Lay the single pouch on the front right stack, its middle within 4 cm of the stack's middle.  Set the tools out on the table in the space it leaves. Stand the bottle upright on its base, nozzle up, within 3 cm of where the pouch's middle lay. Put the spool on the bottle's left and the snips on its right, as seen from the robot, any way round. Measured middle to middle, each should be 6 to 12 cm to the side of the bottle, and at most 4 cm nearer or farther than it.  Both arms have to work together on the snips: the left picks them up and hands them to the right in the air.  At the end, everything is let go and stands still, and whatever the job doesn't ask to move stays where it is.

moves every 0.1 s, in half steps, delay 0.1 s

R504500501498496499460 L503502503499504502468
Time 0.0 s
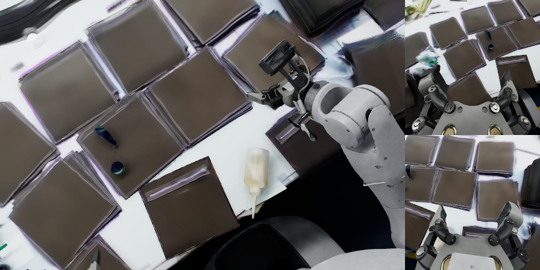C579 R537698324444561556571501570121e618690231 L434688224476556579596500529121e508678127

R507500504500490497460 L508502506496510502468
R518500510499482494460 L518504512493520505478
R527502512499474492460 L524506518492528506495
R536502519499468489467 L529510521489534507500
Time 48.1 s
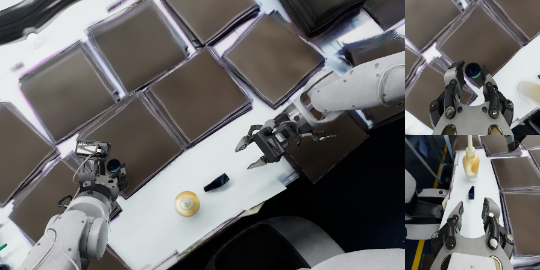C579 R525716275427545448443501582044e618624301 L448725274507577563599500490036e436616179

L508494491
L514488480
L526488462
L536490447
L535492454
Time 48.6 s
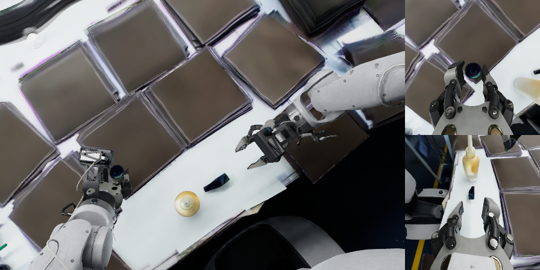C579 R525716275427545448443501582044e618624301 L453723267506577563599500490036e435615174

L537498455e493506458
L539504449e494512454
L545510439501500496490
L530506460
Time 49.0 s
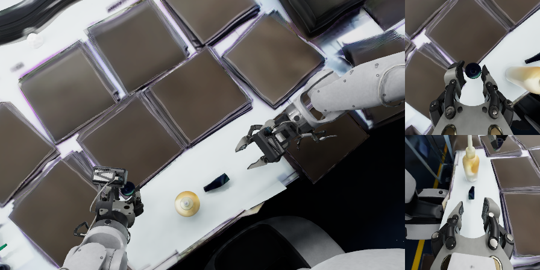C579 R525716275427545448443501582044e618624301 L460723257507577564599500489036e434616167

L529510459
L535512451
L547518437
L530512460
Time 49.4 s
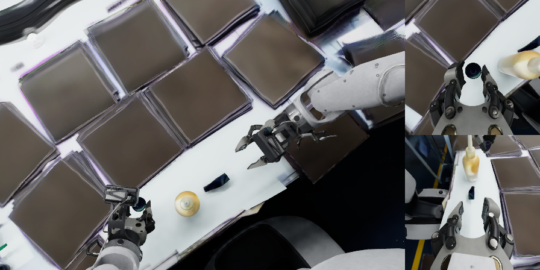C579 R525716275427545448443501582044e618624301 L466725248507576564599500490036e434618161

L528520463e501520480
L530530457e502530481
L529528462
L520532475
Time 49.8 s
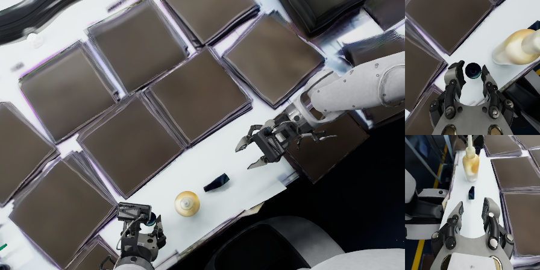C579 R525716275427545448443501582044e618624301 L472730240508577563599499490036e434621159

L514540483
L514540483
L509528489
L504516495
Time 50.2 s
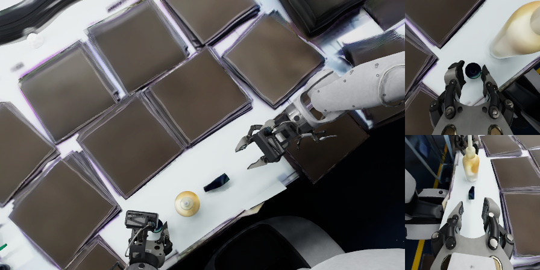C579 R525716275427545448443501582044e618624301 L474736238507577564599499490036e435625160

L503508500
L500504503502500501522
L500500503502500501521
L502500501500500500518
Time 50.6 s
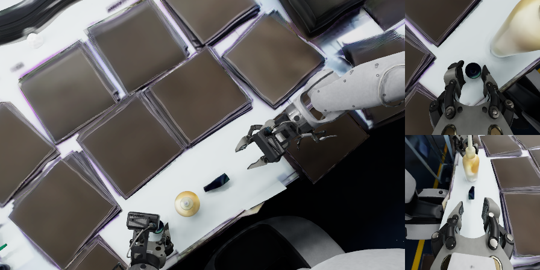C579 R525716275427545448443501582044e618624301 L474738238507577564599499490052e435626161

hold
hold
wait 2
L500492497
L499484494
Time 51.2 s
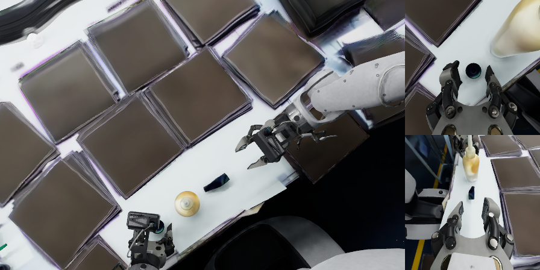C579 R525716275427545448443501582044e618624301 L474737238507577564599499490055e435625159

L492464481
L487448471
L476432460e510458394
L467422452e528460360
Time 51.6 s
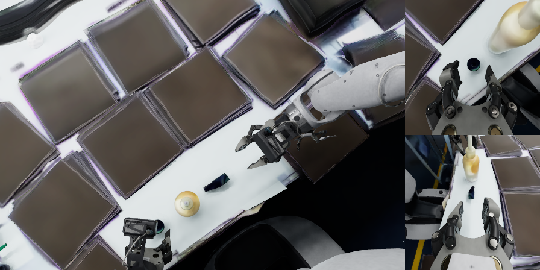C579 R525716275427545448443501582044e618624301 L473728232508577563599499488055e437620147

L460424451
L462430458
L470450470
L478466482
